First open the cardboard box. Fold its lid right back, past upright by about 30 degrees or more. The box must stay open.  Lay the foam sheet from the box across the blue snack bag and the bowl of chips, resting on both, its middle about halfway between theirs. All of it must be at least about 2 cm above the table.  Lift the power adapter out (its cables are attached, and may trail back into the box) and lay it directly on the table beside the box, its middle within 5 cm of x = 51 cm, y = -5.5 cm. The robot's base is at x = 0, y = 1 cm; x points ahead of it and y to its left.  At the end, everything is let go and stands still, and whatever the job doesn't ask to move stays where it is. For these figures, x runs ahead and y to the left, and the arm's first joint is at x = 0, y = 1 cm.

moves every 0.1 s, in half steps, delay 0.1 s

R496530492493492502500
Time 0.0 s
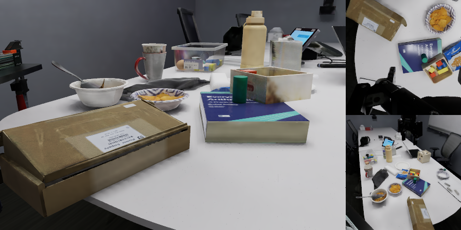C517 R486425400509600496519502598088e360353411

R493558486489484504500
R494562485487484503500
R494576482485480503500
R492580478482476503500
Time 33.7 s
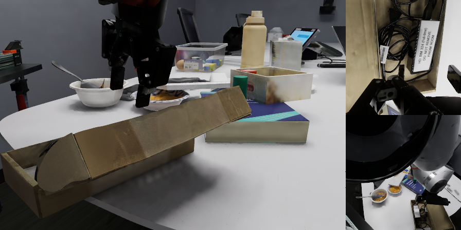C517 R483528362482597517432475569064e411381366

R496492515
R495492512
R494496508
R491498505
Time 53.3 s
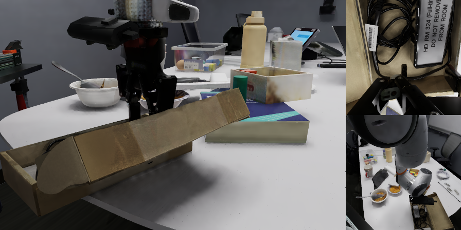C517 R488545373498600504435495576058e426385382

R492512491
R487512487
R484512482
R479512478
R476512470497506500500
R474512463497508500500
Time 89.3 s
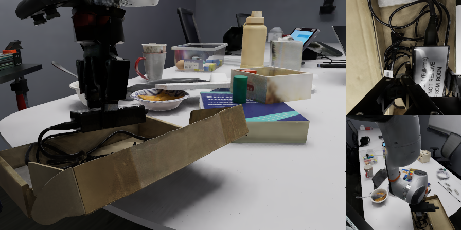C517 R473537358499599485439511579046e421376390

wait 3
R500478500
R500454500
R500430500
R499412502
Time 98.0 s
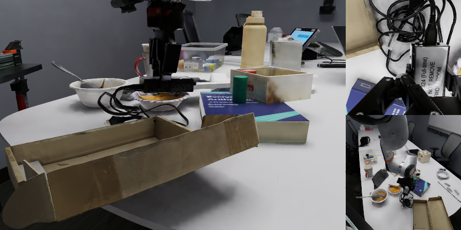C517 R494533403491600498467499595046e426378399

R520526498
R515524497
R509520495
R507518495
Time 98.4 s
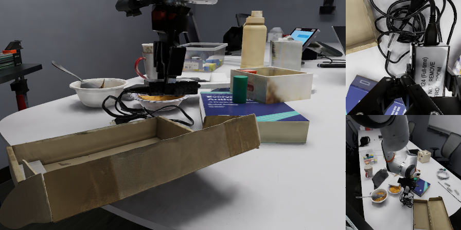C517 R496535404492600498467499595046e427380399

R504516495
R504514495
R503514497
R503510497
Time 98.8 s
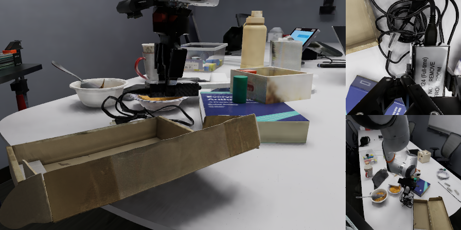C517 R496536403492600498468499595046e428381399

R501506498
hold
hold
hold
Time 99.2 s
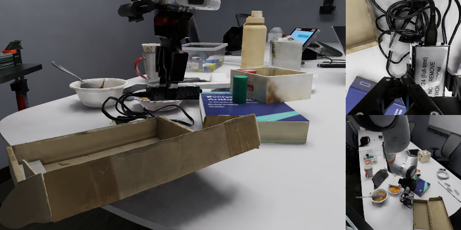C517 R497537403491600498468499595046e429382399

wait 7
R482502506502510501490
R464506512502520501490
R445510519503532500490
R430514525501540498490
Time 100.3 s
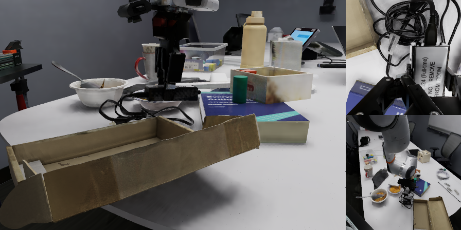C517 R495538404490599498473499596046e429382400

R425510528503544497490
R423506527501546496490
R443496518501534496490
R449492512501528496490
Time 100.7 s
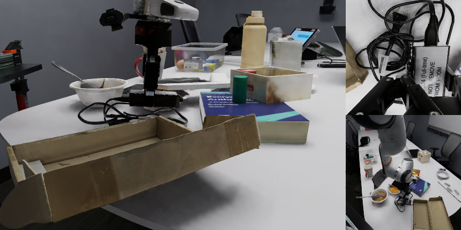C517 R485542407489599500493500600046e429381402

R452490507502526494490
R454492506502524494490
R459492505503520497490
R465492505503518497490
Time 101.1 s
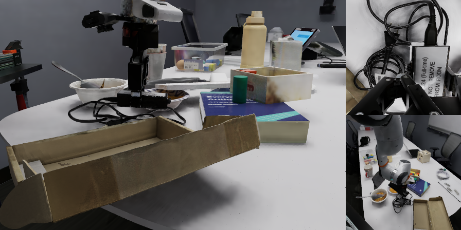C517 R479543408490599501504500600046e428379403

R471492504501516496490
R472492505501514496490
R471492504501514496490
R471490504501514496490
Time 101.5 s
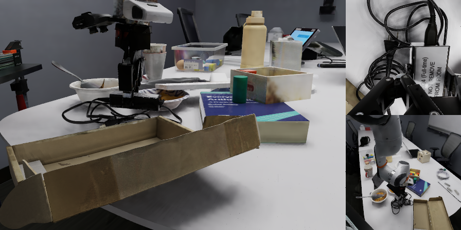C517 R476543409490599501510500599046e427379403

R472490503501514496490
R477490502501512496490
R483490502503508497490
R489490501503506497490
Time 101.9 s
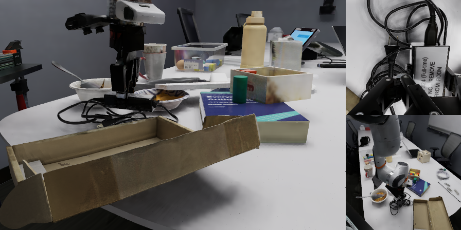C517 R473543409490599502515500599046e427378404

R492488501501504496490
R493488502501504496490
R493488502501504496490
R492490501
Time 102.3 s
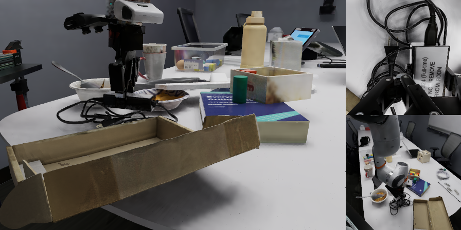C517 R473543409490600502516499599046e426378404

R493492502
R497496500
hold
hold
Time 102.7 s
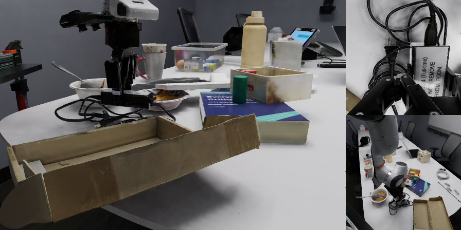C517 R472542409492600503518499598046e425376404

hold
hold
hold
hold
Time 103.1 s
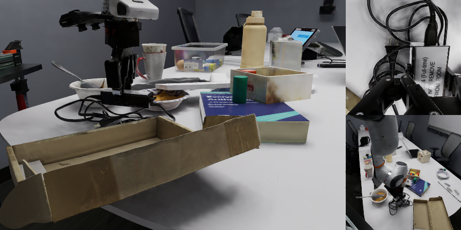C517 R472542409492600502517499598046e425376404

hold
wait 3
R504516501502500510490
R506530499504500517490
R511542499505500525490
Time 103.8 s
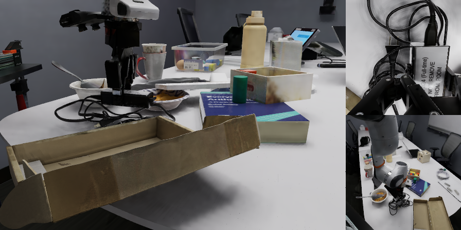C517 R472542409491600502517499599046e425377404

R516552500507500532490
R528546500508500525490
R541538500507500516490
R550526500505500509490
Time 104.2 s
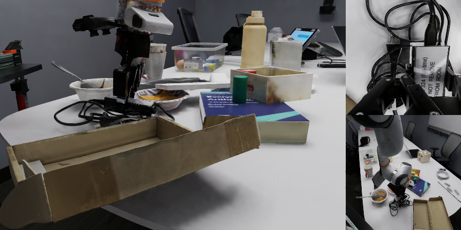C517 R474546408480598504516500599046e429381403

R551518498504500508490
R552514499503500505490
R554512498503498505490
R551512498
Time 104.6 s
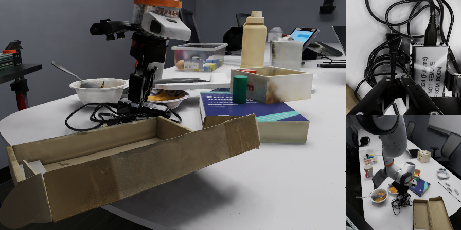C517 R481548407478598504516500599046e433385402

R549512497
R545512499
R544512497503500503490
R541514498
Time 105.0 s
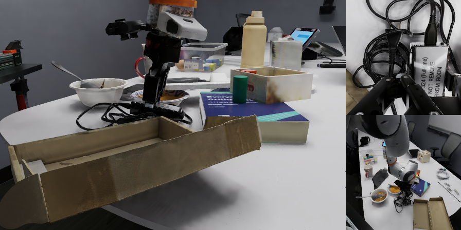C517 R488548406478597504515499599046e434388402

R538514498503498503490
R534512497
R531512497
R528512497
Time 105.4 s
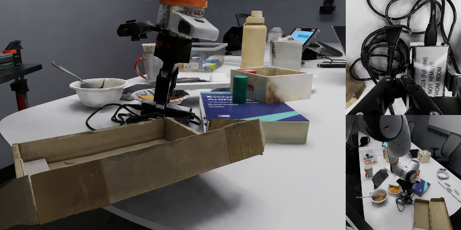C517 R494548406479598504514499599046e436390402

R520516498499500494490
R511522499499500486490
R506526499496500476490
R500528497496500471490
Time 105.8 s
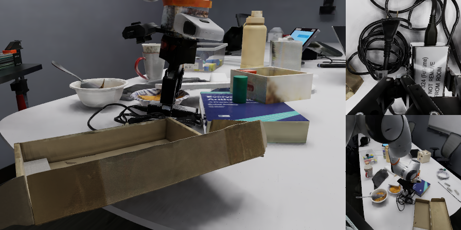C517 R497549406483598504514498599046e436391401

R497522497496500476490
R497516497497500485490
R495514496496500492490
R495516496
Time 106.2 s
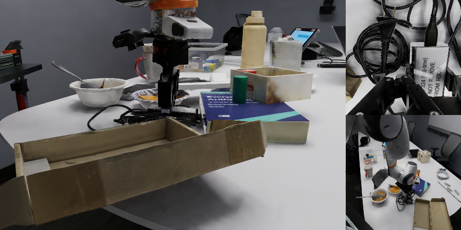C517 R497550406494600504514497599046e436391402

R495516496
R495514496
R495514496
R495514496
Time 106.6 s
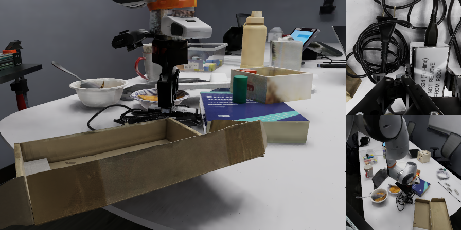C517 R497550406494600503513498599046e436390402

R495514496
R495514496
R495514496
R495514496
R494514498
R494514498
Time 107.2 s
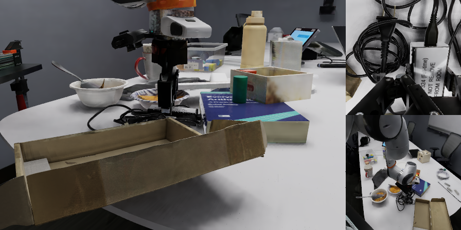C517 R497550406495600503513498599046e436390402

R494514498
R494514498
R494514498
R494502498498502499490
R493490499498502496490
R483482502498502493490
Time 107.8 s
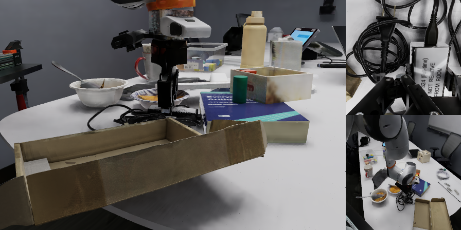C517 R497550406496600503513498599046e436390402

R473474504498502493490
R451476509
R431478511499502502490
R419480513
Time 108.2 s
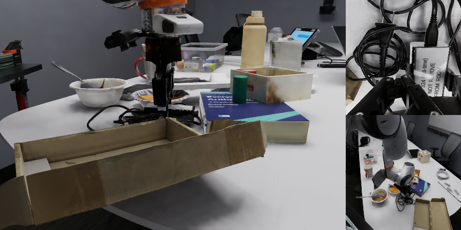C517 R494549406499600502513498599046e435388403

R415480512
R412482513499502504490
R416482511498502506490
R430482510498502506490
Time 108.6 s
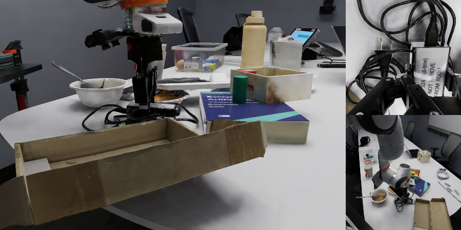C517 R485549408499600502513498599046e433385404

R438484509499502507490
R447488508501502506490
R454490506501502506490
R458490507
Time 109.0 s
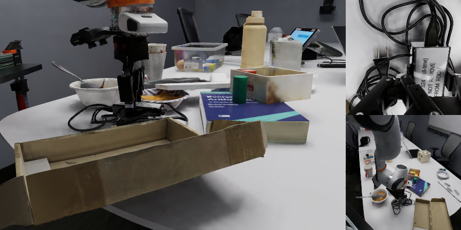C517 R477549409497600502513498599046e431383405

R464490506
R469494506501502508490
R473500504500502513490
R478506505502502517490
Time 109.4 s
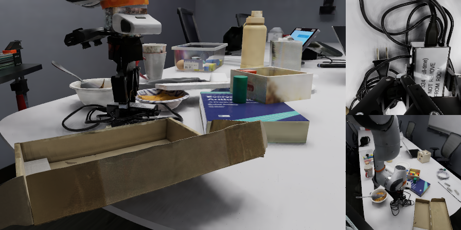C517 R475549410496600502513498599046e431383405

R479508503502502517490
R483506504501502514490
R483506504503502513490
R483506504502502510490
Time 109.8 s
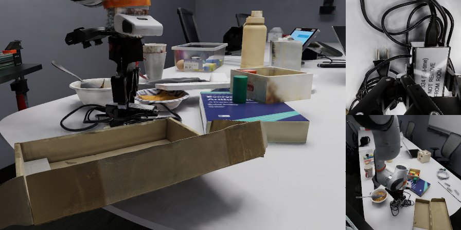C517 R474549410493600502513499599046e431383405

R483506504502502510490
R483506504502502510490
R486506504502502510490
R488506505502502507490
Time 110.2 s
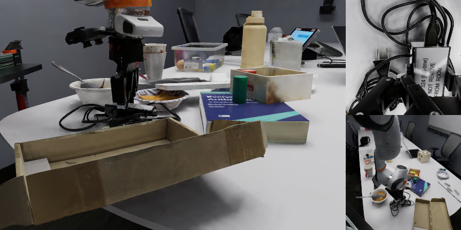C517 R473549410491600502513499599046e431383405

R489506504
R492506504
R493506502
R495506503
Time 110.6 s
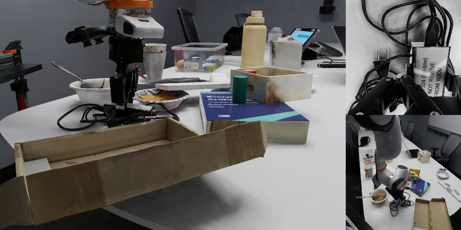C517 R472550410489599503514498599046e431383404

R496504502
R496504502
R499504502
R499502502
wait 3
R492502501500498503490
R485500503501500506490
R498500499501494506490
R515498494501490506490
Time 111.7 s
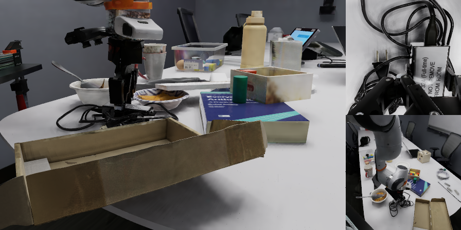C517 R471550410488599503514498599046e431383404

R532498490499484504490
R547498487500480503490
R561498483501478498490
R573498480503478497490
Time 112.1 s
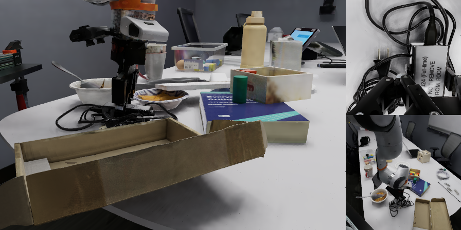C517 R471550410483598502509500600046e431384404

R580498478502478494490
R587498476502480494490
R586498475502480491490
R588498475502482491490
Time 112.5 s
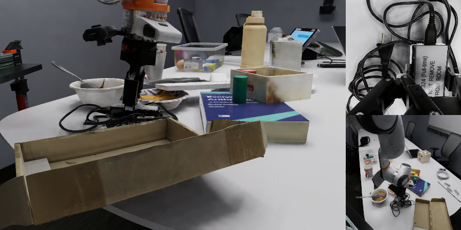C517 R476550409480598501500499600046e432385403

R587496473502482491490
R588496475503482490490
R590496473502482488490
R587496473502482488490
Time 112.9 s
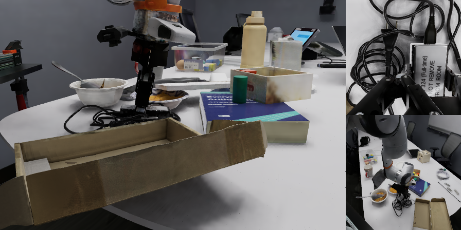C517 R482550407479598500493499600046e434387402

R577494476502486488490
R567496482502496488490
R559496489501506486490
R553496495501516483490
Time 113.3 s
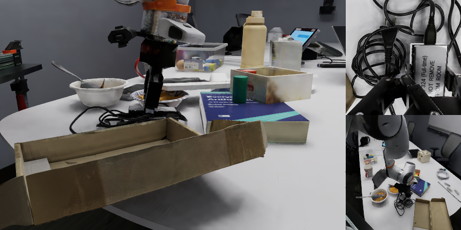C517 R485550405480598499489499599046e435389401

R552498499502528481490
R551502501502524473490
R550508500502518466490
R545510499502510463490
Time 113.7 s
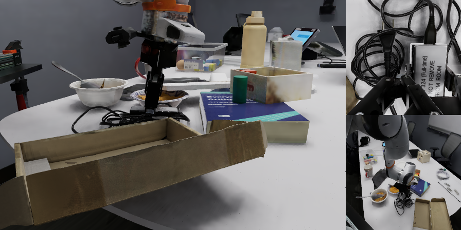C517 R487551406483598500498499600046e435389401

R543510499502506463490
R541510498501504470490
R540510499501504477490
R538510498500502482490
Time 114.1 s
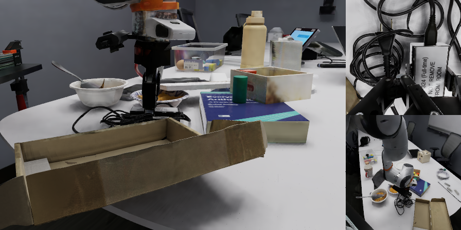C517 R487551406493600502501498600046e434388401

R538510498500502484490
R538508498499502486490
R538508498499502486490
R538510498499502486490
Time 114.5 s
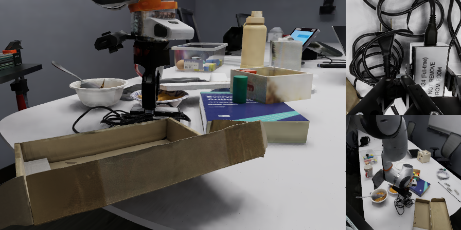C517 R487551406494600502501498600046e434388401

R538508498499502486490
R537508497499502486490
R537508497499502486490
R537508497499502486490
R537508497500502487490
R537508497500502487490
R537508497500502487490
R537510497500502487490
R537510497500502487490
R530510499499502486490
R524510499499500486490
R520510498499500486490
